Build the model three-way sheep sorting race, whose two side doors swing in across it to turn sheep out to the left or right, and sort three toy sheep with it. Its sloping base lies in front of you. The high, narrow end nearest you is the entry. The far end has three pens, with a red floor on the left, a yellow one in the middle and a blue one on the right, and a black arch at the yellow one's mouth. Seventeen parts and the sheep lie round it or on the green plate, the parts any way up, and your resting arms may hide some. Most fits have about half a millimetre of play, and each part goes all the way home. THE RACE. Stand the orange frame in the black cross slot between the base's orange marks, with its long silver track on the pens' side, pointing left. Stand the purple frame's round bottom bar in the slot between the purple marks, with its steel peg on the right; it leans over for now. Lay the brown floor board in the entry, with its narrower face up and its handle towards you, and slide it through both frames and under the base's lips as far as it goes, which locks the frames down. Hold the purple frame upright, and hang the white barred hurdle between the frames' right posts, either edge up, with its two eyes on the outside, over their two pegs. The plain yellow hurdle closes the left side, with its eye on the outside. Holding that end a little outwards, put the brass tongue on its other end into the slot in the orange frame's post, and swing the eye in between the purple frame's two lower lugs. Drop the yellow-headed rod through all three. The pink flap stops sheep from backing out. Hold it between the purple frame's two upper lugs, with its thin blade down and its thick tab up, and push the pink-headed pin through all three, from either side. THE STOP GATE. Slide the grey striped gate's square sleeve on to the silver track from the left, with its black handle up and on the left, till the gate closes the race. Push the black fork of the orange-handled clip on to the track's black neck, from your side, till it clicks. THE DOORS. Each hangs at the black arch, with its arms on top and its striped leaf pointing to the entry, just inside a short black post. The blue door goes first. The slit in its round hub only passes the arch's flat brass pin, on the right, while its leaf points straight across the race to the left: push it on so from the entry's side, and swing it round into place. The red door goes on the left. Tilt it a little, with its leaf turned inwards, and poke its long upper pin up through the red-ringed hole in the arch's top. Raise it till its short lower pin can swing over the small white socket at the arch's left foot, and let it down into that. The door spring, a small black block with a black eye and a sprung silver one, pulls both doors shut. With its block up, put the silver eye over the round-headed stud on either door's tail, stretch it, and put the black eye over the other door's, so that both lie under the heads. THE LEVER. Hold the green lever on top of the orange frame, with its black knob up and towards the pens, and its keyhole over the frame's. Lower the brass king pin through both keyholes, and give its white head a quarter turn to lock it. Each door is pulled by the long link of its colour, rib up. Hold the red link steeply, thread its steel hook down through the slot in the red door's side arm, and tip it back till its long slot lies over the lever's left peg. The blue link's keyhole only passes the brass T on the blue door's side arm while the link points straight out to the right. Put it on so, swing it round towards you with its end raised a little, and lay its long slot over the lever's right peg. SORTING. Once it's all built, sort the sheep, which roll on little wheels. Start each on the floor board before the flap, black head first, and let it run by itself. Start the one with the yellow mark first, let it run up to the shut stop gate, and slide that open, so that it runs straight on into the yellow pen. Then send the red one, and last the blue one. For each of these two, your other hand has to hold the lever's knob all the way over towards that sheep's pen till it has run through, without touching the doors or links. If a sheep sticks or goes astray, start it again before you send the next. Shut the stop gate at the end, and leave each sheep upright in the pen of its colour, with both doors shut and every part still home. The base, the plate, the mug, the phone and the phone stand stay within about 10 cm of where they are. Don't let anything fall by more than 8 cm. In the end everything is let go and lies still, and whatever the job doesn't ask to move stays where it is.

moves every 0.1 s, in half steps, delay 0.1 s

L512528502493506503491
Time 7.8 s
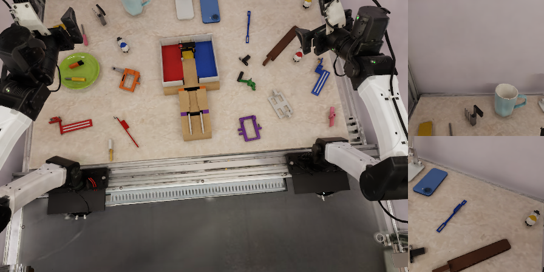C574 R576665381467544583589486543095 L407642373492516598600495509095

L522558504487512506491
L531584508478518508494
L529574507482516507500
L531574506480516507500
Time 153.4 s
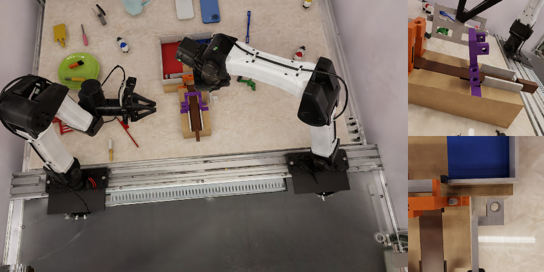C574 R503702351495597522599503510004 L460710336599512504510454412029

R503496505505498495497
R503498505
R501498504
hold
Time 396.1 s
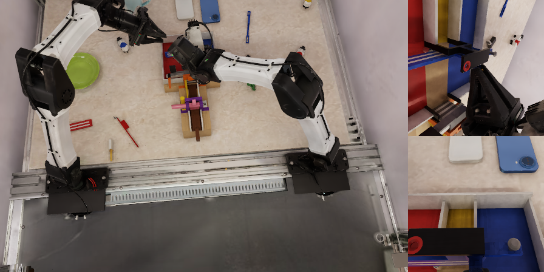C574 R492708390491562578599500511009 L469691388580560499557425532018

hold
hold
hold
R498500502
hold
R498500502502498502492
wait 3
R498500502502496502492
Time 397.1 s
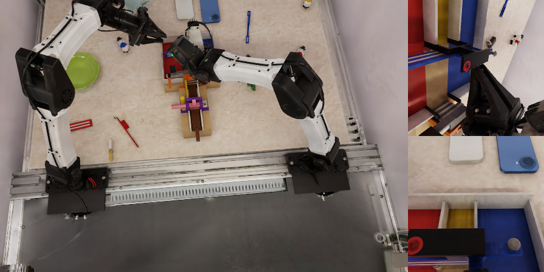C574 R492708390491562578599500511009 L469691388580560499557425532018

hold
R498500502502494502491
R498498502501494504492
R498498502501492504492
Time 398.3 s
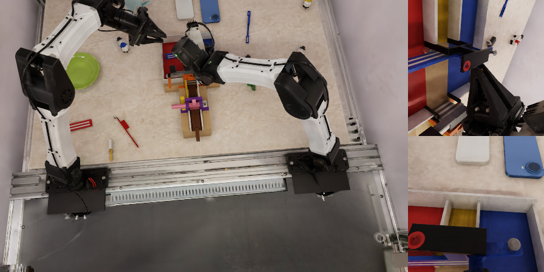C574 R492708390486560579598498519009 L469691388580560499557425533018

R496494499499478508491
R496494499497476508491
R496496499499474508492
R496496499499472508491
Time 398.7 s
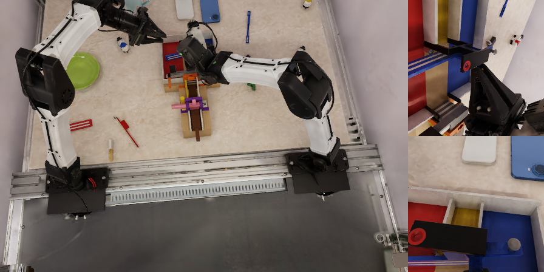C574 R492708390479560577596499526009 L469691388580560499557425533018

R496496499499472508492
R496496497499472508492
R496496497499472508491
R498496498499472508492
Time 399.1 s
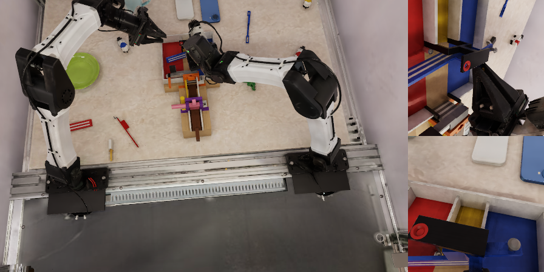C574 R492708390471560574593501536009 L469691388580560499557425533018

R496496497499472508492
R496496497499474506492
R496498497499474506492
R498498498499474506492
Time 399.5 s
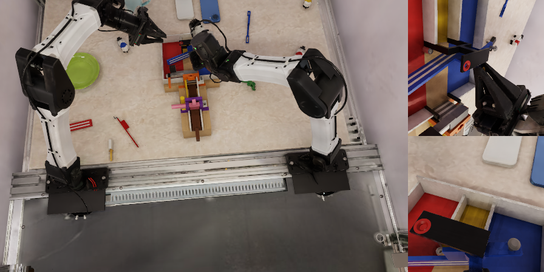C574 R493708390464560571590502544009 L469691388580560499557425533018

R499498496499474508492
R499498494499474508491
R497498493499478506491
R498498491499484504491
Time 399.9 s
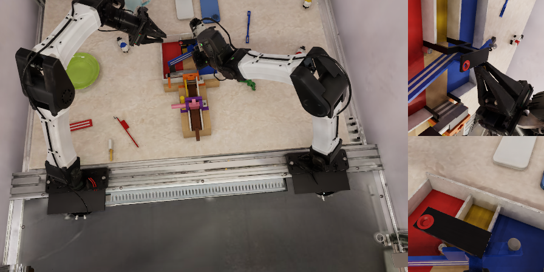C574 R493708391455560566584504554009 L469691388580560499557425533018

R498498491499490504492
R498498491499492504492
R499498492499494504491
R499498492499494504492
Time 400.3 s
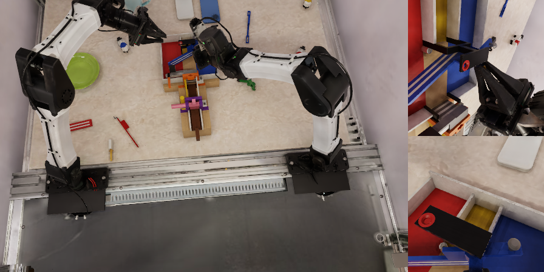C574 R493708391454560565583504555009 L469691388580560499557425533018

R499498492
R499498492
R499498492
R499498492
R499498492
R499498492
R499498492
R501498492499490504492
R501498492499484504492
R501498492499480506492
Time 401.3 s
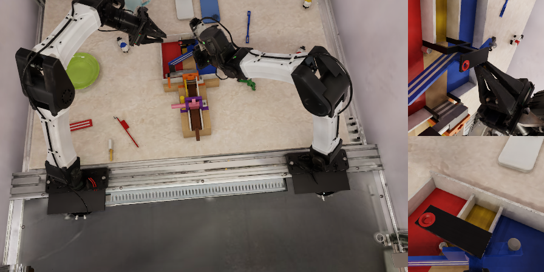C574 R493708391452560564582504557009 L469691388580560499557425533018

R502498490499478506491
R502498490499476506492
R502498490501474504492
R502498490501474504492
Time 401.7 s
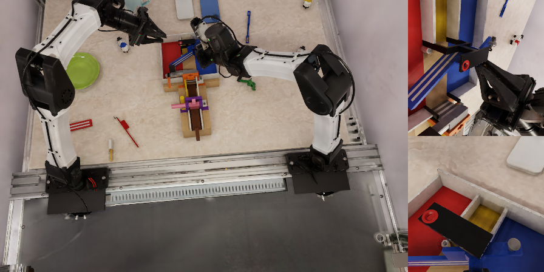C574 R493708391445559559576507564009 L469691388580560499557425533018

R502498490501474504491
R502498488499476504491
R502498488499476504491
R504498491499478504491
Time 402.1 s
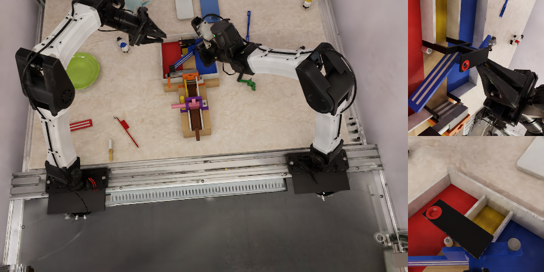C574 R494708391439558553569508572009 L469691388580560499557425533018

R504500491499478504491
R504500491501480504491
R502500490502482502491
R502500490502484502491
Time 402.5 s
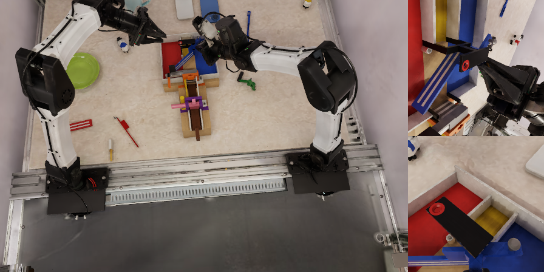C574 R494708391434558548564509576009 L469691388580560499557425533018

R502500490500486502492
R502500490500486502492
R504500491500486502491
R503500492500486500491
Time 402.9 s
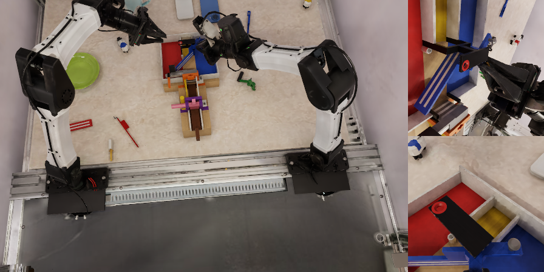C574 R494708392431557545560509580009 L469691388580560499557425533018

R503500492500484500492
R503500492500484500492
R503500492500484500492
R503500492500486498491
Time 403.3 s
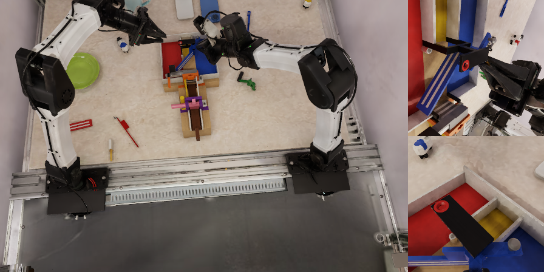C574 R494708392428555542556510583009 L469691388580560499557425533018

R503500492500486498491
R503500492498486498491
R503500492498484498492
R502500490498482498492
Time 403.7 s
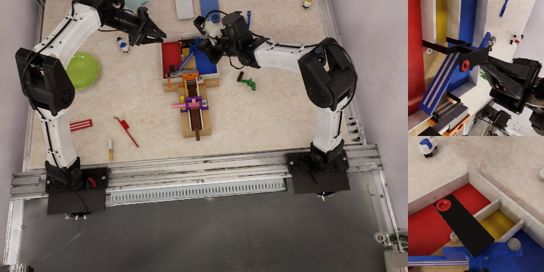C574 R494708392426554539552509585009 L469691388580560499557425533018

R502500488498482498492
R504500489498480498492
R504500489496476499492
R505500493496476499492
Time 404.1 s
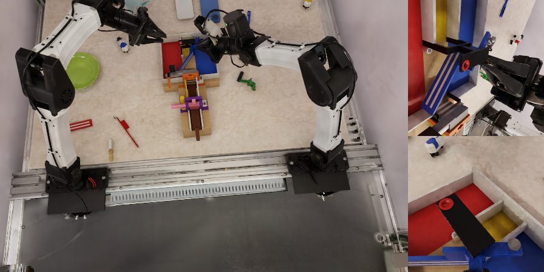C574 R495708392423554535547510588009 L469691388580560499557425533018

R507500497498478500492
R505500495498484498492
R505500495496490497492
R505500495496494497492
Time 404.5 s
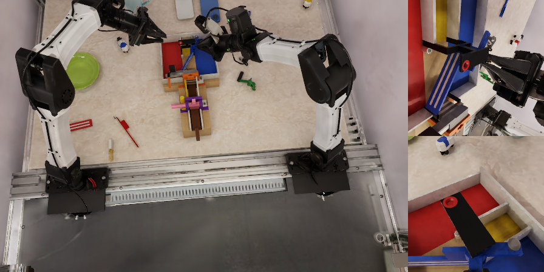C574 R495708393420553529540510591009 L469691388580560499557425533018

R505500495496494497492
R505500495496496497492
R505500495496496497492
R505500495
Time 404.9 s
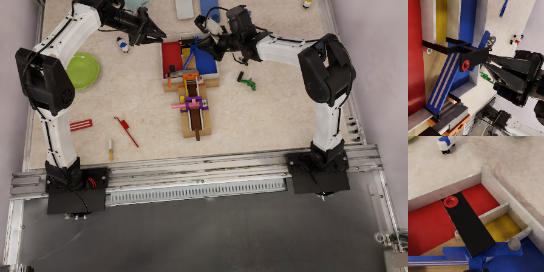C574 R495708393420553529539510591009 L469691388580560499557425533018

R505500495
R505500495
R503500494
R501500494
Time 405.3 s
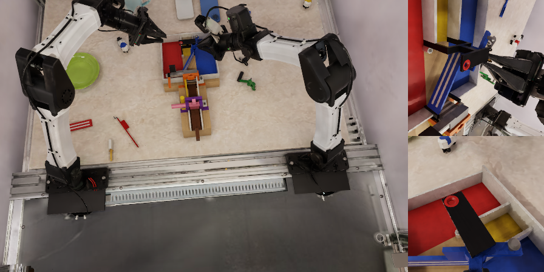C574 R495708393420554528538510592009 L469691388580560499557425533018

R501500494
R501500494
R501500494498498500492
R501500494498496500492
R501500494
R499500496498494500492
R499500496498494502492
R497500495500494502492
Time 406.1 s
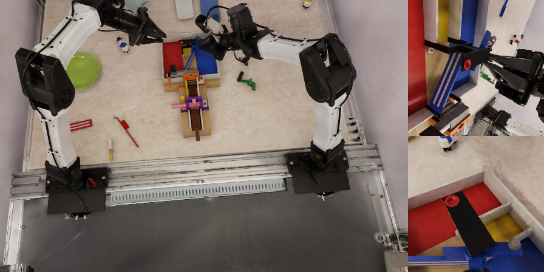C574 R496708393420554526537510592009 L469691388580560499557425533018

R495500495500492502492
R495500495500492502492
R492502497500490502492
R492502497501488504492
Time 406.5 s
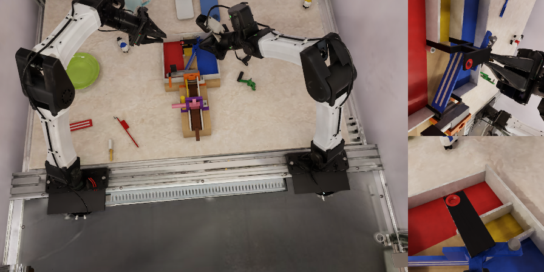C574 R496708393420555525536510593009 L469691388580560499557425533018

R491502496501486504492
R491502494501484504492
R491502494501482504492
R491504494499480504492
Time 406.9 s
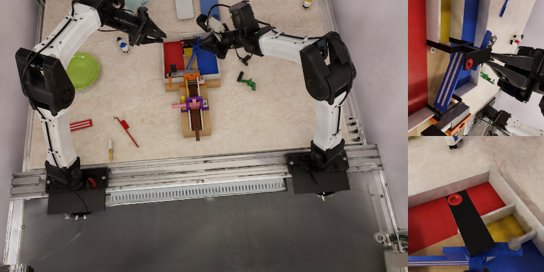C574 R497708393419554521532511594009 L469691388580560499557425533018

R491504494499480504492
R491504494499480504492
R491504494499480504492
R491504494499480504492
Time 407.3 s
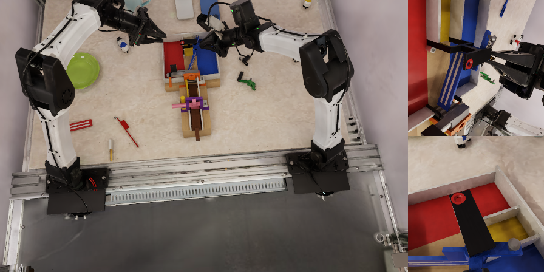C574 R497708393417553515525511596009 L469691388580560499557425533018

R491504494499478504492
R493504495501478506492
R493504495499478506492
R493506495499480506492
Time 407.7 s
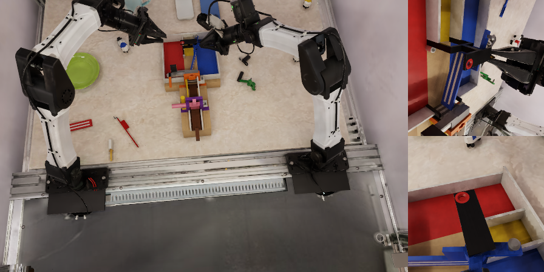C574 R497708394415552507515512598009 L469691388580560499557425533018

R493504495499480504492
R493504493499480504492
R493504493499480504492
R493504493499480504492
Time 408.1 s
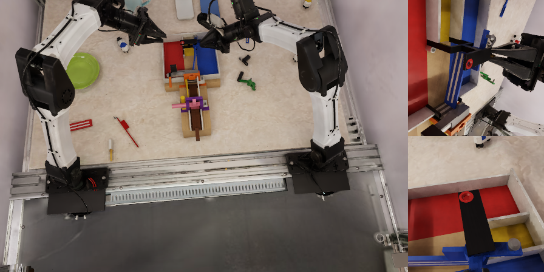C574 R497708394414552501508512599009 L469691388580560499557425533018

R493504495499480506492
R492504497499480506492
R493504495499482506492
R493504495499484504492
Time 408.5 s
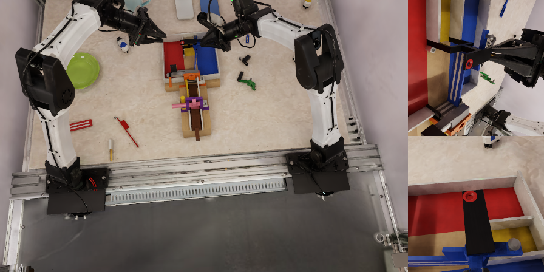C574 R497708394414550493499512599009 L469691388580560499557425533018

R493504495499484504492
R493504495499484504492
R492504499499486504492
R492502501501488506492
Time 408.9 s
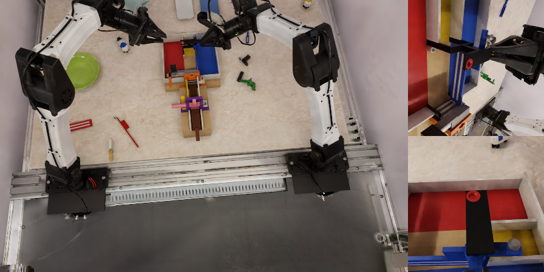C574 R497708395414550488494512599009 L469691388580560499557425533018

R490502500499492504492
R490502500499494504492
R492502501
R492502501
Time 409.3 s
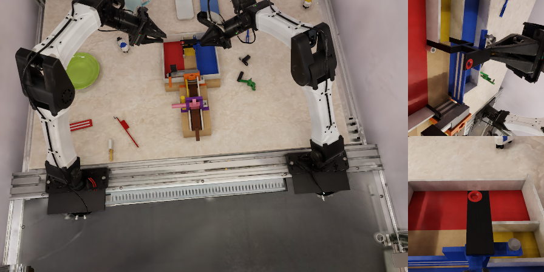C574 R497708395414550486491512599009 L469691388580560499557425533018

R492502499
R492502499
R492502499
R492502499
R492502499
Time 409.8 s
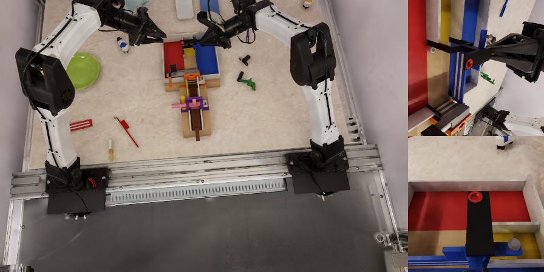C574 R497708395414549485490513599009 L469691388580560499557425533018

R494502501
R496502501
R497500504
R497502504
R497502504
R498500502
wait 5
R500500502
R502500500500500500492
hold
hold
R502500500500500500516
R502500500500500500516
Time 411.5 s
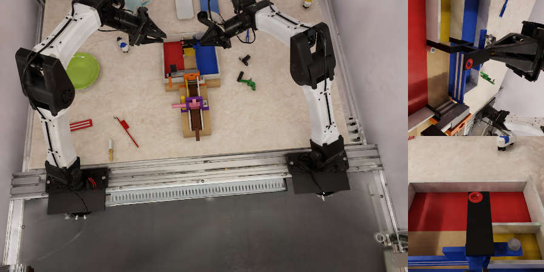C574 R497708395414548485490513599010 L469691388580560499557425533018

R502500500500500500514
R505502495
R505504493494500497500
R505504493494500497500
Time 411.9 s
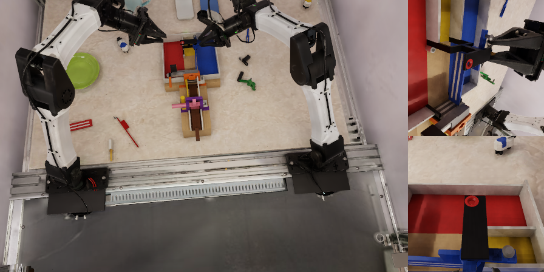C574 R496708396413547486490510599024 L469691388580560499557425533018

R527494497494500497500 L473512501500498510531
R549482501494500497500 L445526500503496519531
R566470504 L419538499503494529521
R563462510 L419536499503494527500
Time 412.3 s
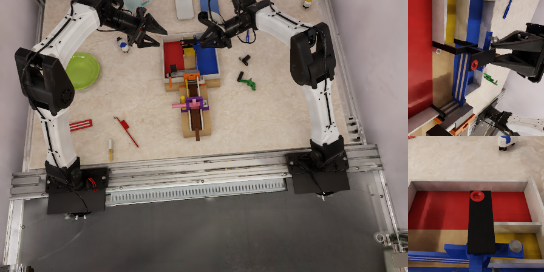C574 R499708395414548484489513598024 L465694388577564500560427533048

R549462509 L412530490503494529500
R526464501 L413520484505498529500
R509466494 L407516477504498531500
R507464495 L399510475504500531500
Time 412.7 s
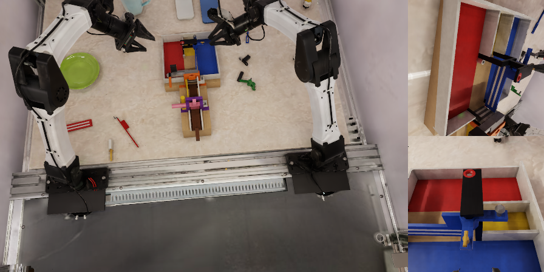C574 R505708397414549484490515598024 L454700388569572502567435536048

R505464497 L396512469502500533500
R505464497 L397514465500500533500
R502464498 L400516457498502532500
R502466498 L401516453496504532500
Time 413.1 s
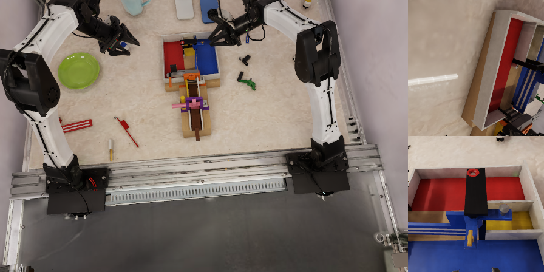C574 R505707396414549483490515598024 L440703386559580503574444537048

R500476500 L401514451496506532500
R500490500 L402512445494506531500
L403510439492508531500
R502512500 L404508436490508531500
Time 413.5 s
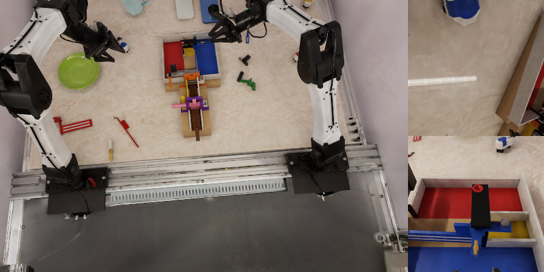C574 R505702396413548484489512599024 L426707381549587501581454538048

R502512500 L407506432488510530500
R502512500 L408506428486512530500
R502510500 L408506424484512530500
R502510500 L411502419481514527500
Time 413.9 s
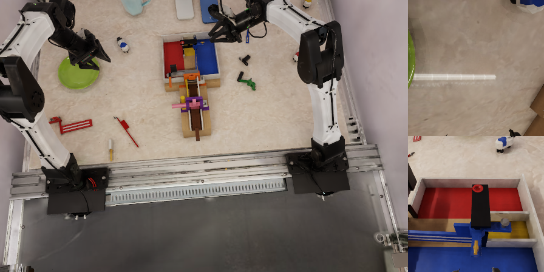C574 R505702396413548484489512599024 L413709374538592496586466538048

R502510500 L412500413481514527500
R502510500 L415498411479514527500
R502510500 L418494406477516524500
R500510500 L420492404475518524500
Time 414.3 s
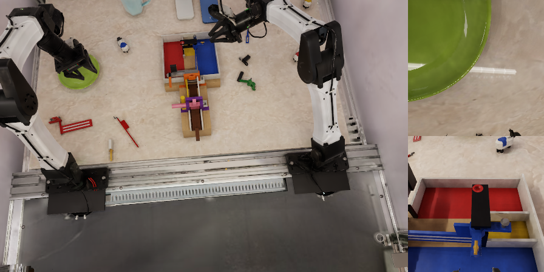C574 R505702396413548484489512599024 L400710364527596487591479536048

R502510500 L422490402474518522500
R502510500 L426490395472516519500
R502510500 L432486396472516517500
R500510500 L439484399473514515500
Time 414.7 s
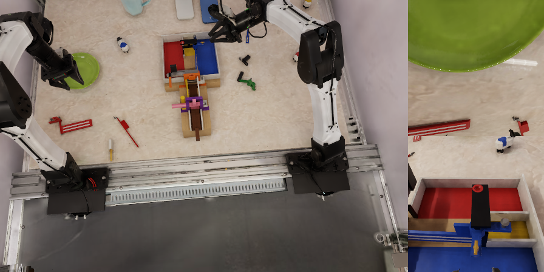C574 R505702396413548484489512599024 L391711354519596479594488533048

R500508500 L457484423479512512500
R500508500 L466484431480512509500
R500508500 L471484436480512507500
R500508500 L474484434479510506500
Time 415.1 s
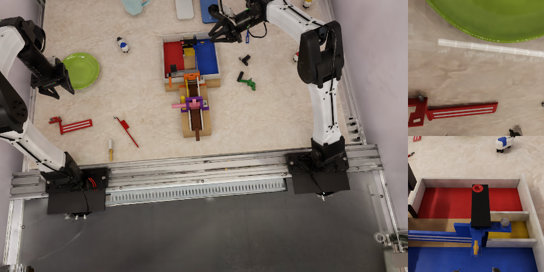C574 R505702396413548484489512599024 L385710347515595473595494530048

R500508500 L475484436479510506500
R500508500 L479484439480508507500
R500508500 L482484444483508505500
R500506500 L483484446483508505500
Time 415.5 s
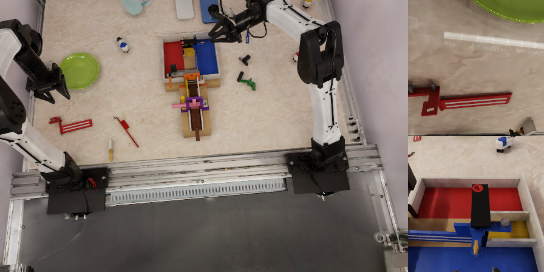C574 R505702396413548484489512599024 L382710342512594468596497528048

R500506500 L485482450483508505500
L485484450483506505500
L487484451483506503500
L488486455485504503500
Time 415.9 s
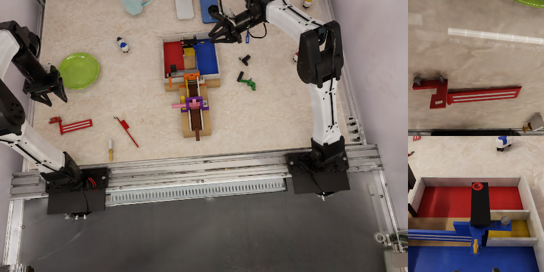C574 R505703396414548484489513599024 L380709339511593465597499526048

L493484460487504504500
L496486465487504504500
L496486467487504502500
L498486467487504502500
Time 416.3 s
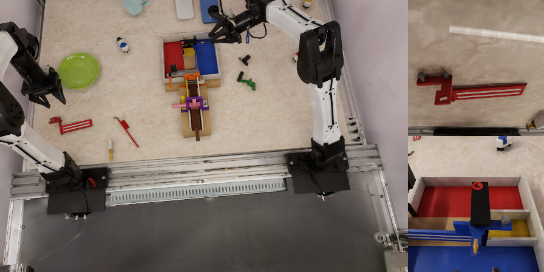C574 R505703396414548484489513599024 L379709338510593465597499526048

L498486467487504502500
L497488471489502502500
L498490479493502503500
L498494487
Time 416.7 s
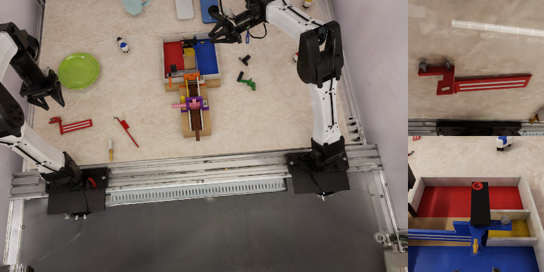C574 R505703396414548484489513599024 L379708335509592461597501524048

L499498496
hold
L499502504
L499502504
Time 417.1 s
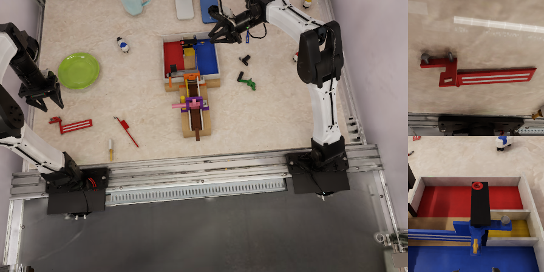C574 R505703396414548484489513599024 L379707334508591460597502524048

L499502504
L499502504
L501502504
L499502504
L499502504
L499502504
L480520509
L461538513504502501500
L453552512
L456564508502502502500
L471564503
